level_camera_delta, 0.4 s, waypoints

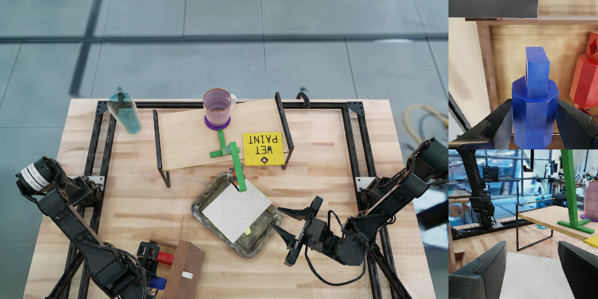R 129 853 204, -87 1 49, 49 0 87, 41. L -213 992 60, 18 98 -4, 22 0 97, 32. Camera 1072, -1 91 43, 100 1 0

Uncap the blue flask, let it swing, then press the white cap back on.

R500500500500500500499 L478416536492464488489
